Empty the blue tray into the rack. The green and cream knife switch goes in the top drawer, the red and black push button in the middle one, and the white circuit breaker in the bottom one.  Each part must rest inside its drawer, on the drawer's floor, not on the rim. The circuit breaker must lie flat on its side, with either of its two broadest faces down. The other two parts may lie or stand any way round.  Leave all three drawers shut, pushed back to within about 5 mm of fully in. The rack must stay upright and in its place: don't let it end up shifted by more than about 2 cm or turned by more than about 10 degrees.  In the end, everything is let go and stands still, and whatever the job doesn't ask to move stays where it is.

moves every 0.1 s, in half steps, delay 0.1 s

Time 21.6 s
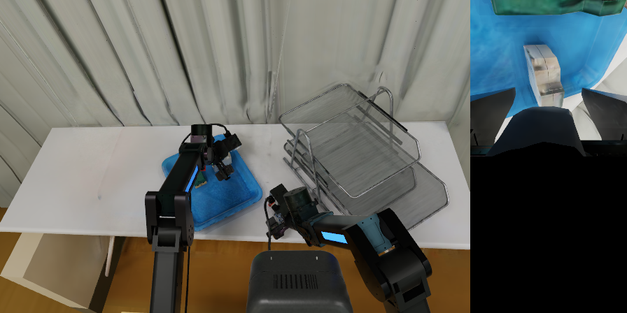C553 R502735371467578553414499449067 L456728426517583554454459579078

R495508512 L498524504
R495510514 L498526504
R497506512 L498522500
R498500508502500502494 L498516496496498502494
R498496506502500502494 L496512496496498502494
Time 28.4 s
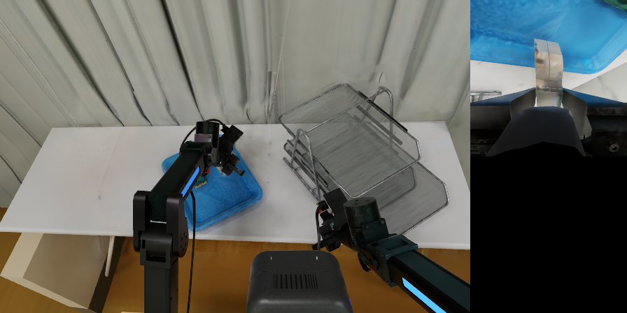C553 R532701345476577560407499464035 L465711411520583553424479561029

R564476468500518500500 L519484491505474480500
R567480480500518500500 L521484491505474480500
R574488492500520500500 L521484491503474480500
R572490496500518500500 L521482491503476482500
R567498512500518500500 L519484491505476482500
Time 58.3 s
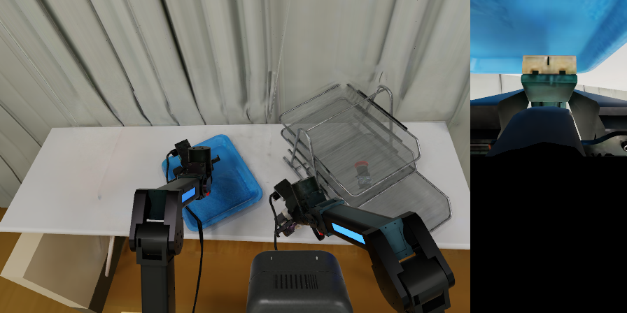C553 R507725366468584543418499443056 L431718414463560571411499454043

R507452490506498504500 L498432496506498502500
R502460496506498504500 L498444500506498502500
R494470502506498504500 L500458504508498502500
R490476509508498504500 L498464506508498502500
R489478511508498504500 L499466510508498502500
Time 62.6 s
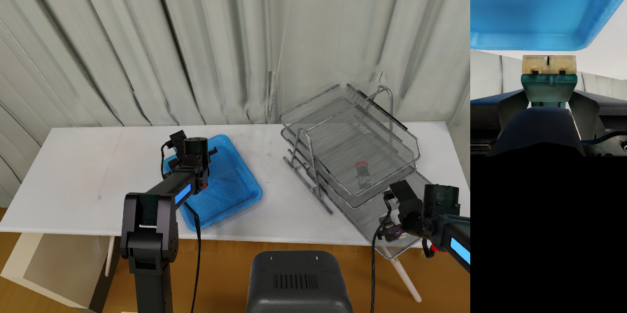C553 R573715353484584552404498473056 L431708413462558572411500454043

R514508539512498499500 L498496502
R496504538514496499500 L498496502
R490504533512496501500 L498496500
R492502529510496501500 L498496500
R492498527510498499500 L498496502
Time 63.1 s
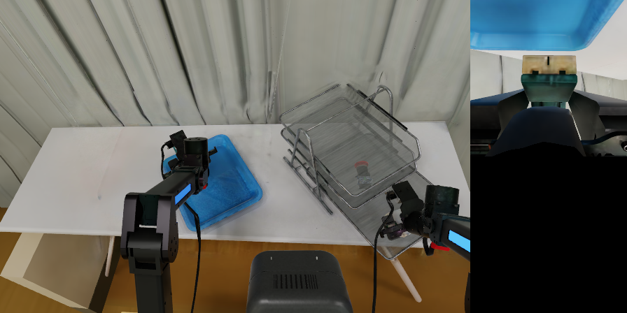C553 R577723356484584552403498474056 L431708413462558572411500454043

R492492527510498499500 L498496500
R493490524512498499500 L498496500
R499494520510498499500 L500496500
R499494520510498499500 L498496502
R497492520510498499500 L498496500
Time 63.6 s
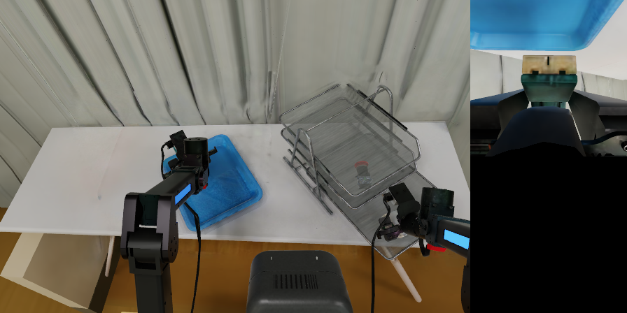C553 R576726357484584552404498473056 L431708414462558572411500454043

R497490518508498500524 L498496500
R497488514506498500524 L498496502
R497486512506498500516 L498496500
R497486512506498500500 L500496500
R497486512506498500500 L498496500
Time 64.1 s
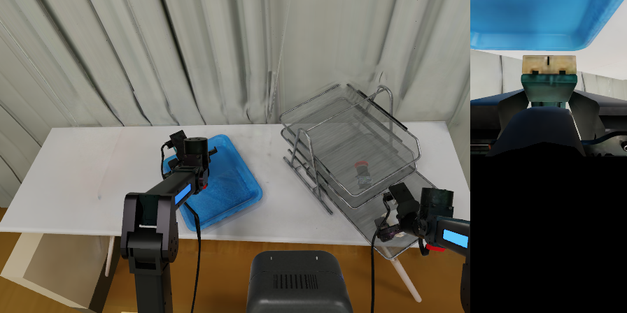C553 R576727358484583553404499473078 L431708414462558572411500454043

R497486512506498500500
R497486512506498500500 L498496500
R497488510 L498496502
R496494506 L498496502
R496496502 L500496500
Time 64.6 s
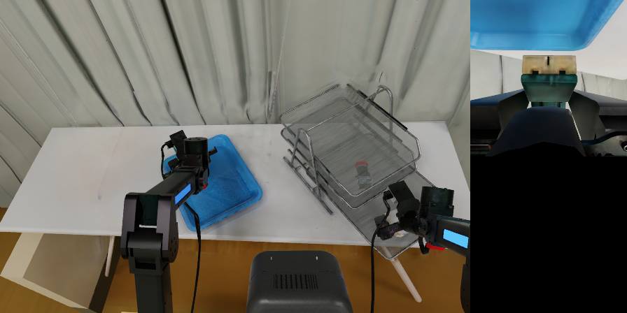C553 R576725359484582555404499473078 L431708414462558572411500454043

hold
L500496502
L500496502
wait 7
R504480492 L521490481500508500500
R507458482 L542482459500518500500
R509448475 L557476451500526498500
R507470480 L544486469500520498500
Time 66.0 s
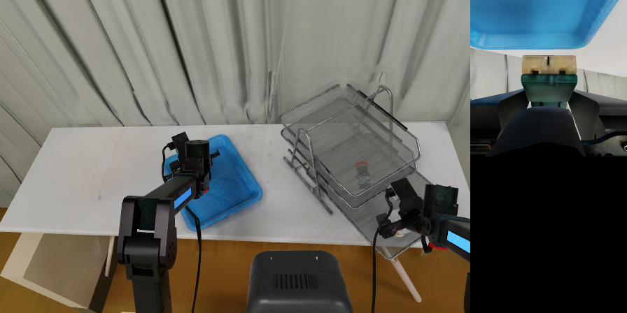C553 R576718358484581557404500473078 L437704408468557575408500461043

R496482472502498498494 L540488470500518498500
R488480465508494494494 L546488457498522500500
R486470467514492491495 L559482448498526498500
R493476484512494491500 L544486469500520498500
R487492485511492489494 L540488470500520498500
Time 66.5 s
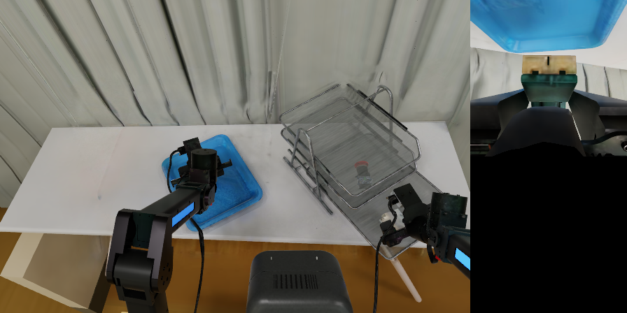C553 R574713351485578560405505470073 L446699400478557579404500473043

R479502477515490487494 L544488457500522500500
R474502473519488485491 L559482446500528498500
R489496487517494487494 L544486467500520498500
R489494491517494487488 L542486467500520498500
R485498483519492485489 L545488455498522500500
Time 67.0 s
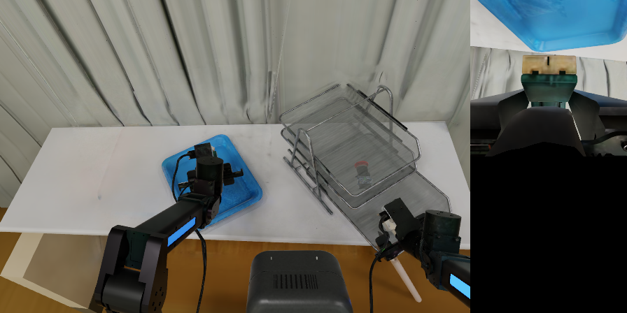C553 R569713346486572568409517463059 L456695390491557582401500488043

R477500475521488483493 L559482446498528498500
R487496487517494487500 L544488465498520498500
R489492491517494487489 L540492464498520498500
R485494483521492485494 L545492453498522500500
R477498475523490483493 L561484444498528500500
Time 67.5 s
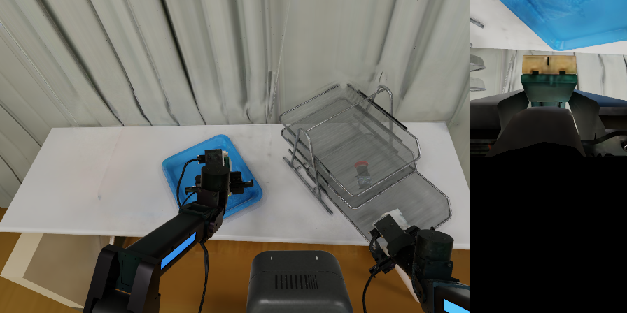C553 R563714340486564575414529459046 L465690382502556583400501502043

R487494489517494487500 L544490463498520498500
R492494492517494487488 L542492465496520498500
R489502487519492487489 L550492457496524500500
R483508477521490485493 L565486448498530500500
R489498491519494487500 L548492465498522498500
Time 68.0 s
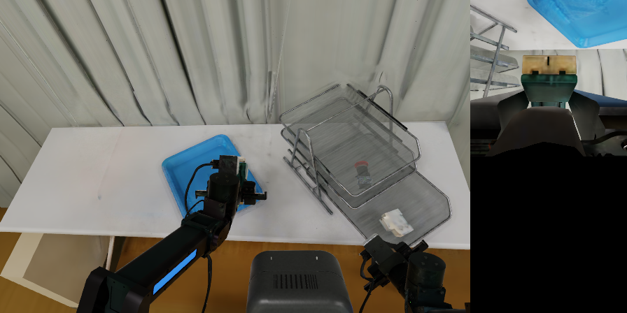C553 R558716335485556582421542456033 L477685373516556581402501519043

R506506506514498491500 L546494471498524500500
R521522513508502496500 L556492471496528500500
R521530511 L568486468498532498500
R517520513 L577484473498536498500
R515516513 L577482481500536498500
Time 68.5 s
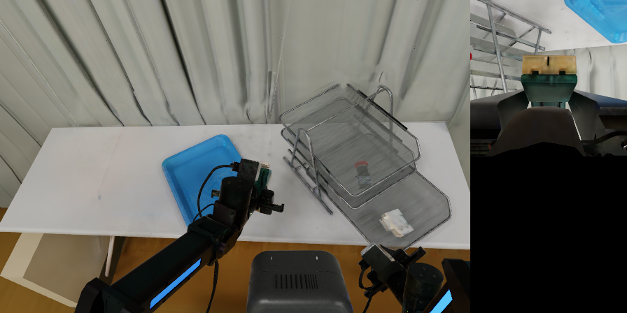C553 R560721335486552584424548457032 L489682366531557576407501537043

R513514509 L569486486498532498500
R510514507 L572494490498534500500
R512516505 L576496496496536500500
R510514503 L570496498498532500500
R506506504502500500494 L570496500498534498500
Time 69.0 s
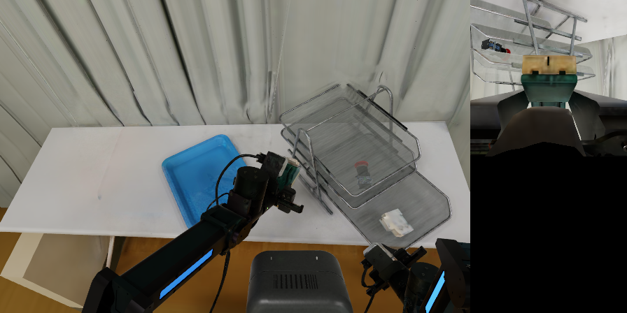C553 R562726337486551585424549458032 L505678366548556567418501558043

R504500502502500500494 L574498506498536498500
R504498500500500500488 L568498506496534498500
R502500498500500500488 L572498504496534500500
R502502496500502500488 L576498506496536500500
R502502496498502500490 L570500502498534498500
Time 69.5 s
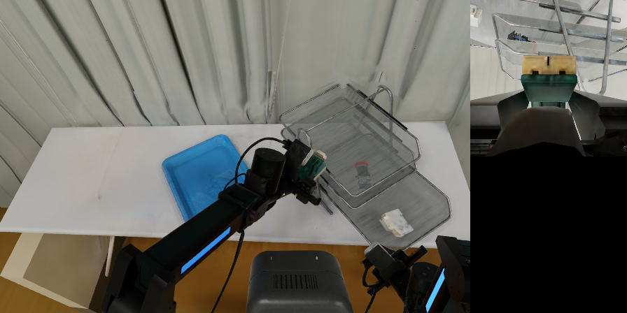C553 R563726338485550585424549458016 L520676370561556555433501574043

R502500498500502500492 L570502502496536498500
R502502498498502500494 L574502506496538498500
R504502500500502500495 L570502504496536498500
R506502500 L570512506496530500500
R504500500 L573516512494528500500
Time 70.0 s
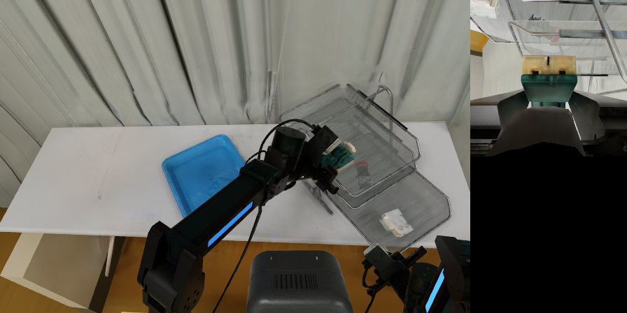C553 R562726337485550585424549458004 L536675374572556541451500587043

R504502498498502498504 L565518512494524498500
R506502498 L559526515494518498500
R506502498 L561530522494514498500
R506502498 L549528517494510498500
R506502498 L547536515492510500500
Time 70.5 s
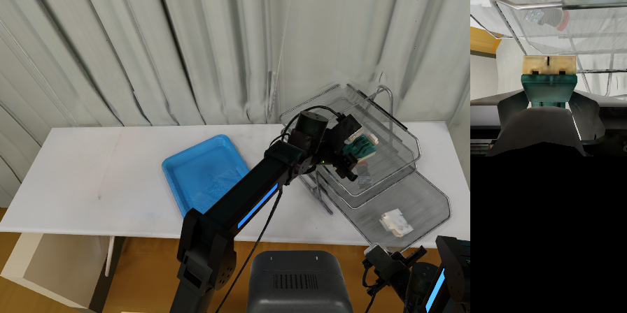C553 R562726337484550585424549457004 L550678382576556534459500591043

R506502498 L553536523494510498500
R504502498 L543534514494508498500
R504502500 L524550501492508500500
R504500500 L518552501492506500500
L514538501494506498500
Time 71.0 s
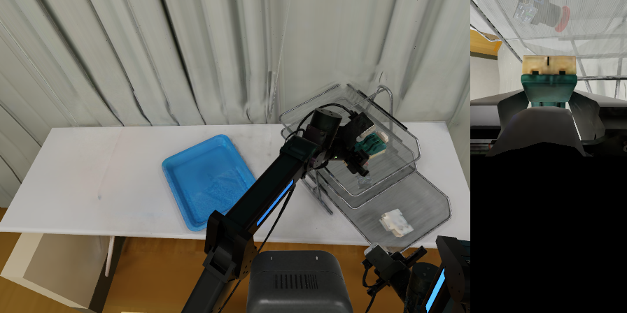C553 R562726337484550585424549457004 L558684388576557532461500592043

L508540496494506498500
L506538494496506498500
L506534494496506496500
L506524496498506496500
L506518496498506496500
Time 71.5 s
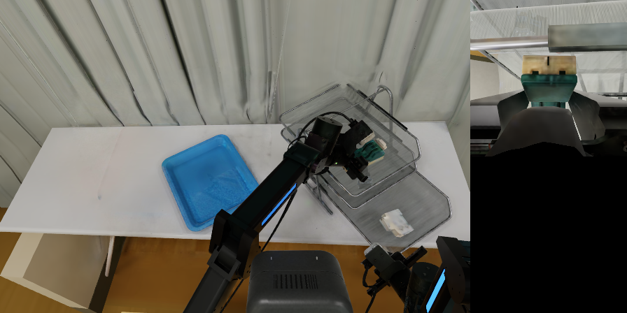C553 R562726337484550585424549457004 L559693389575558531461501592043

L506516496498506496500
L504520494496506496500
L504526492496506498500
L502528492496506498500
L504524492496506496500
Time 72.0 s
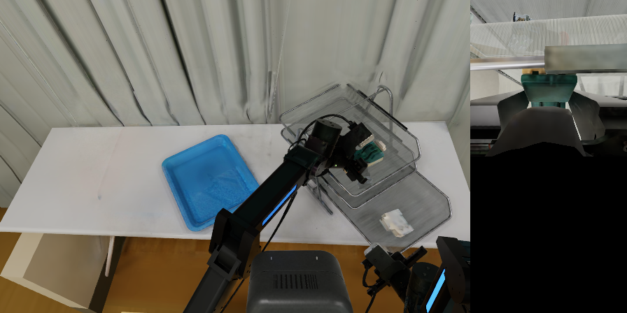C553 R562726337485550585424549457004 L559695389576557532461501592043

L504516492496506496524
L504508492496506496524
L499512490494506500516
L497520488492506502500
L497522488492506502500
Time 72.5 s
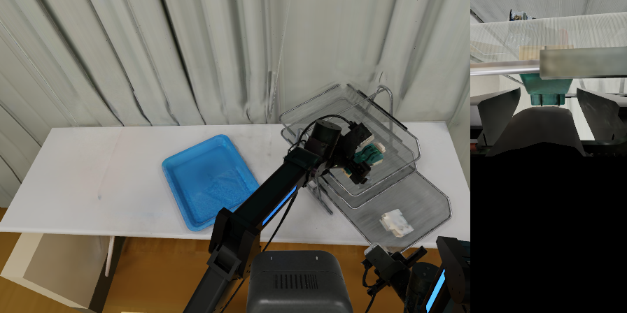C553 R562726337485551585424549457004 L560695390577555533461499592066

L497530486490506503500
L497530486490506503500
L497530486490504503500
L497530486490504503500
L495530486490504503500
L497526488490504503500
L497524488490504503500
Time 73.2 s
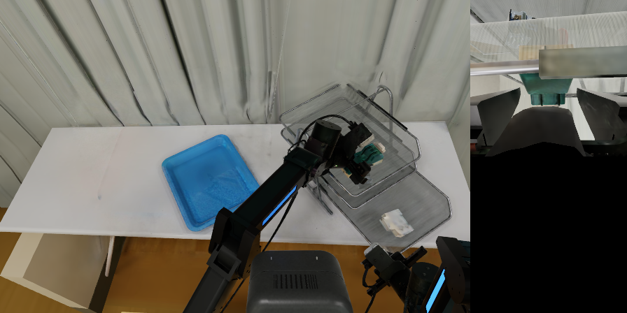C553 R562726337485551585424549457004 L560695390577555532462499592066

L497524488490504503500
L495532486490504503500
L497532486490504503500
L497530486490504503500
L497524488490504503500
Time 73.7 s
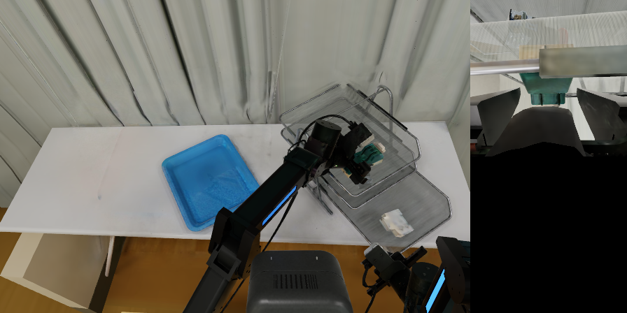C553 R562726337485551585424549457004 L560695390577555532462499592066

L497524488490504503500
L497526488490504503500
L497532486490504503500
L497532486490504503500
L497526488490504503500
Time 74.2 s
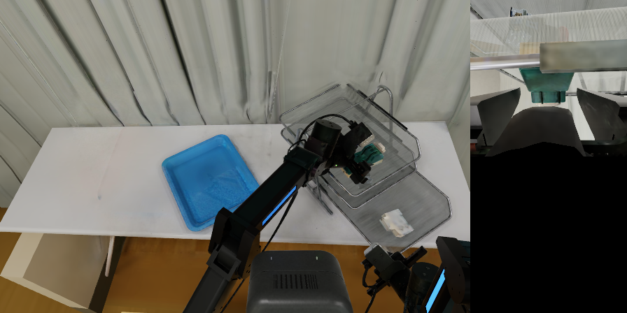C553 R562726337485551585424549457004 L560695390577555532462500592066

L497520490492504500500
L497520490492504500500
L498522492492504502500
L498518492494504502500
L499522490494504502500
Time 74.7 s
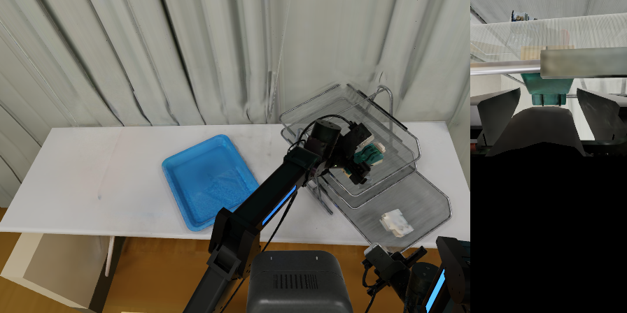C553 R562726337485551585424549457004 L560695390577555531462500593067

L497524490492502502500
L497522490494504502500
L497522490494504502500
L500520492494502500500
L500518492494502500500
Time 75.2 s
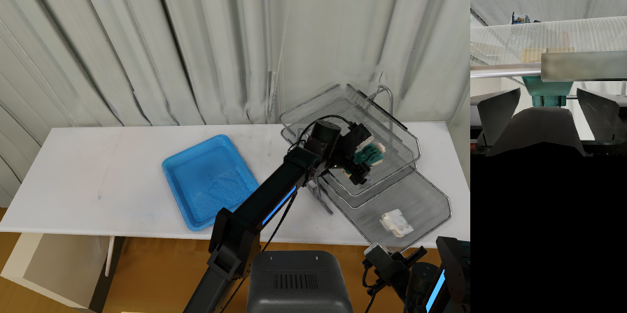C553 R562726337485551585424549457004 L560695389577555531462501593067

L500518492494504500500
L500516492494504502500
L500514492494504500500
L497520490494502502500
L497524490492502502500
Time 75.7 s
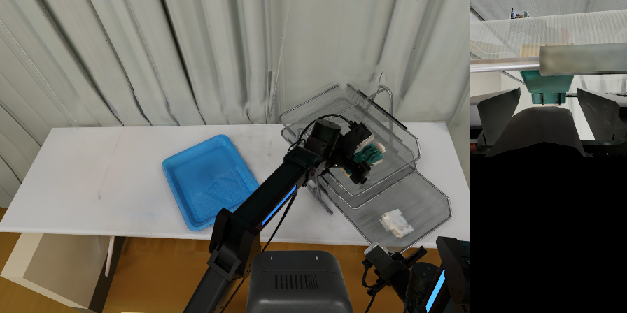C553 R562726337485551585424549457004 L560695390577555531462500593067

L498518492494502502500
L500512492
L500514492494502500500
L498514492494502500500
L497488488494502500500
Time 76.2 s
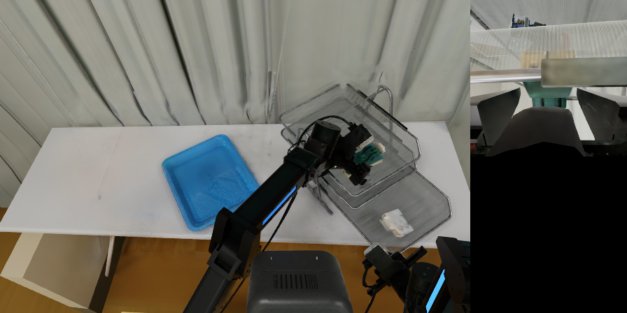C553 R562726337485551585424549457004 L560696389577556531462501593067

L495462484494504500500
L484442473
L474442461496502500500
R487500523 L457464452
R475500544 L447482449496500500500
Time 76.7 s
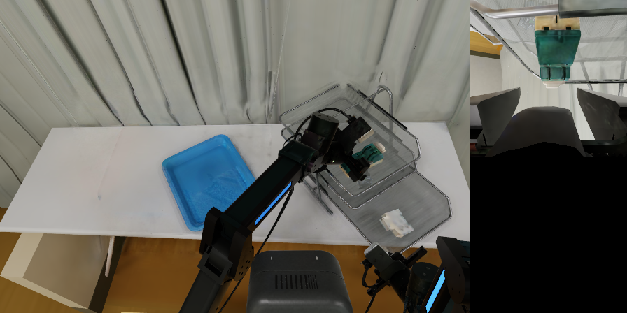C553 R562726338485551585424549458004 L556685385577556531462501593067

R474502542 L456494463
R470502542 L456492465496498498500
R467500550 L449492455
R470500542 L456492461496498500500
R470500540 L454488463498494500500
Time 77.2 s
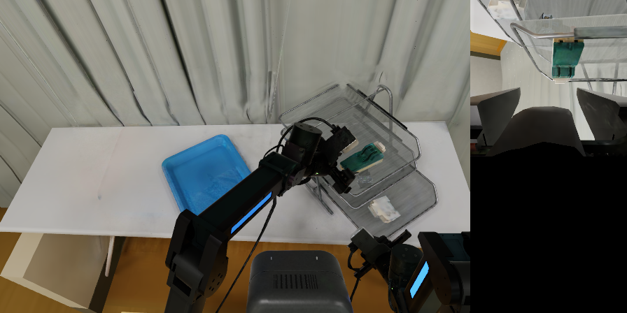C553 R557726349486551585424550458005 L545680375576556532461501592067

R467500544 L444496459496490500500
R467500544 L446498461496488500500
R470502538 L442496467498482498500
R470502536 L436498466496478498500
R470502534498496504500 L436498468496478500500
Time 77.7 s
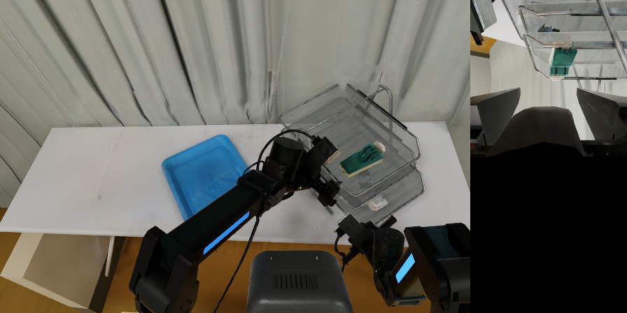C553 R551726359487551585424550458005 L532677367572556540451501587067

R475502525498496504500 L436498470496476500500
R479502519498496504500 L432500466496474500500
R481502515498496504500 L434502468496474498500
R484502507 L461502482498484498500
R488502501 L486508493496494500500
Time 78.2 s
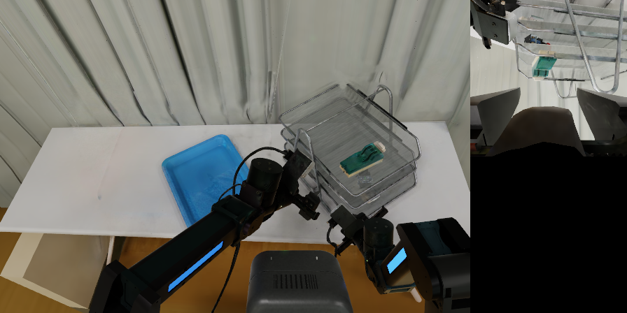C553 R548726364487551585424550458005 L517675360564555554435501576067

R490502501500496504500 L498510494
R490502501500496506500 L498510492
R488502501500496506500 L500512492
R488502499498496504500 L500510494
R488502499498496504520 L500510494
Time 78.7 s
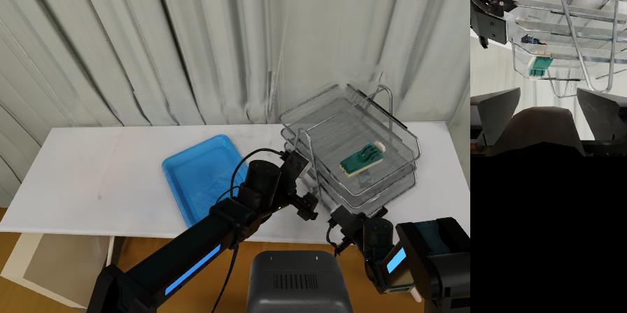C553 R548726365487551585424551459005 L516674360562555555434501575067

R488502499498496504520 L500510492
R484502497498492508514 L500510494
R472502496499488510500 L500510494
R470502496499486510500 L500510494
R470502496499486510500 L500510494
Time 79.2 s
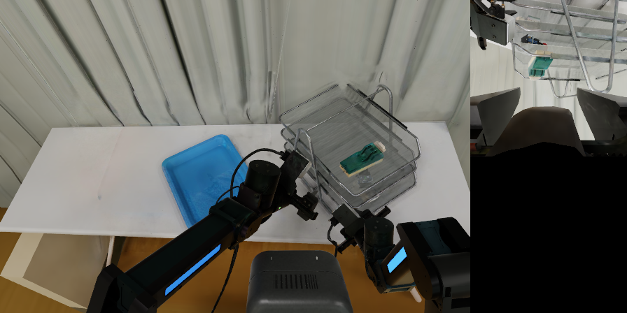C553 R551726365492551586424553462024 L516674360562555555434501575067

R470502496499486510500 L500510494
R470502496499488512500 L500508494
R470502496499488512500 L500506494
R481502475499486512512 L500504496
R491502454499486512512 L500504498
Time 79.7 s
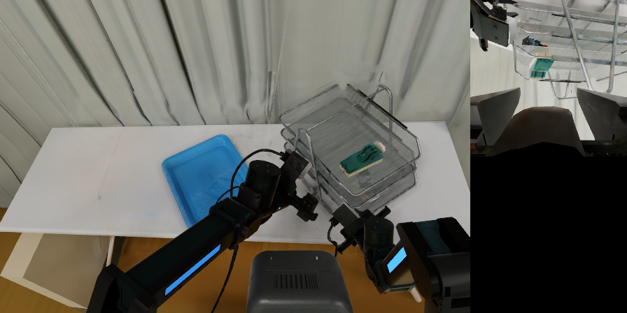C553 R552726364493551586424553462026 L516675360562556554434501575067

R497500444499486512507 L500504498
R491494448501484512500 L500504498
R478494467501482512500 L500504498
R474488473503482514500 L500504498
R476486471501482514500 L500504498
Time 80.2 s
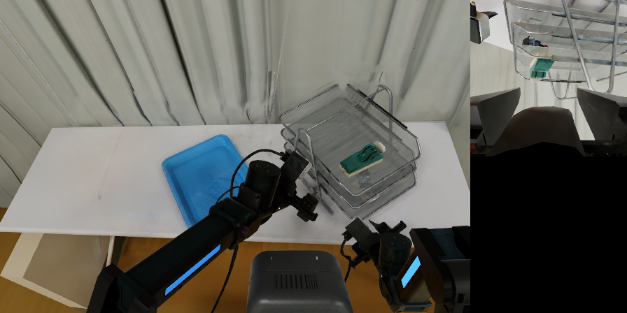C553 R558726354495552585424553463035 L516675360563556554434501575067

R478484471501482512500
R469490482501482512500
R467494482499482514500
R469494482499484514500
R471494482501484512500
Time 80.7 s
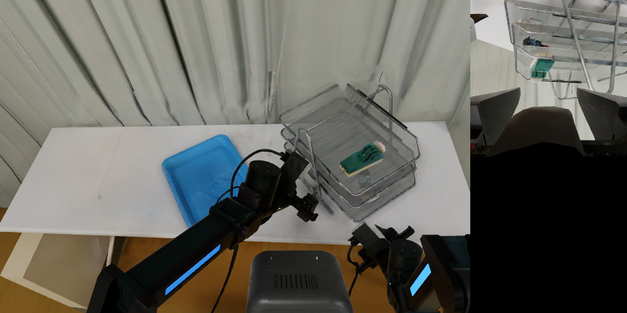C553 R561724350494551586424553463035 L516675359563556554434502575067

R469494484501482512500
R469492486501482514500
R469490486501482514500
R467494486499482512500
R465498490499484512500
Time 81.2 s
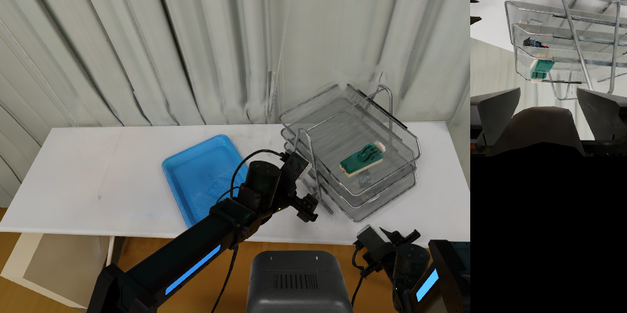C553 R562722347494551586424554463035 L516675359563557554434502575067

R463502492499484514500
R464500494499484514500
R464498496501484514500
R462498496499484514500
R462500496499484514500
R462500496499484514500
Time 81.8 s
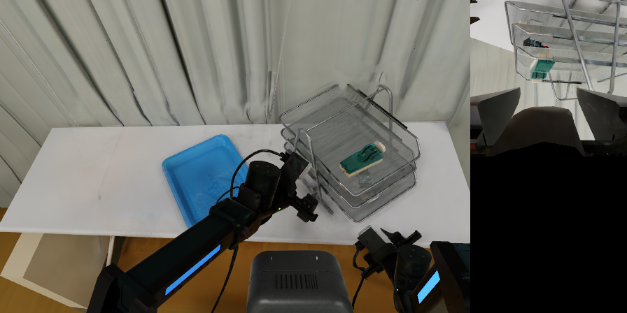C553 R563722346494551586424554463035 L516675359563557554434502575067

R462500496499484514500
R462500496499484514500
R462500496499484514500
R462500496499484514500
R462500496499484514500
R462500496501484514500
R470498496501486512500
R478498497500490508500
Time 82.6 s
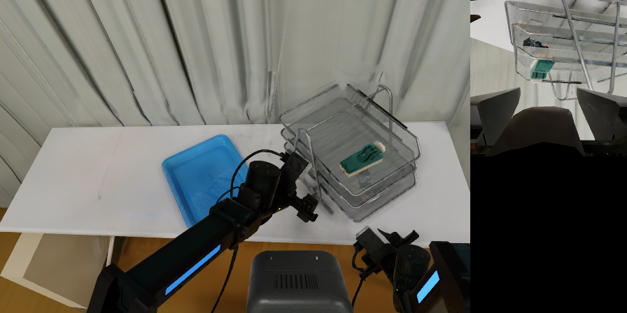C553 R560722346491551585424552461035 L516675359563557554434502575067

R482498499500490506500
R482500497500492506500
R482498497500492506500
R482498497500492506500
R482498499500492506500
R482500499500492506500
R484500497500492506500
R484498497500492506500
R482496499500492506500
R482498499500492506500
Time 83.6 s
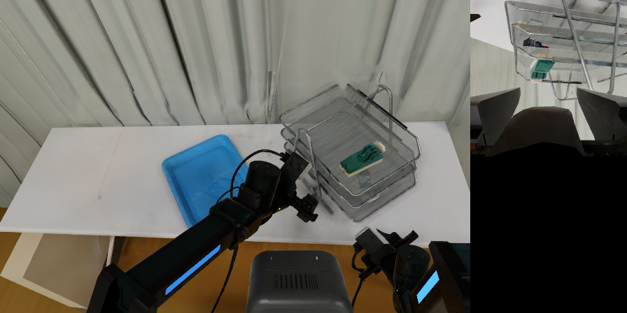C553 R560722346490551585424551460035 L516675359563557554434502575067

R484500497500492506500
R484500497500492506500
R484498499500492506500
R484498499500492506500
R484498499500492506500
R484500499500492506500
R484500497500492506500
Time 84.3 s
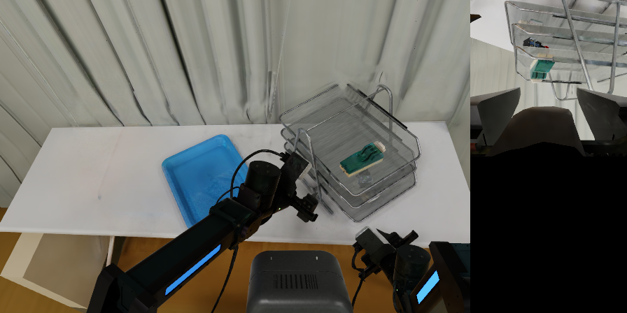C553 R560722346489551585424551460035 L516675359563557554434502575067

R488500499500494506500
R488498499500494504500
R488498499500494504500
R488498499500494504500
R488500499500494504500
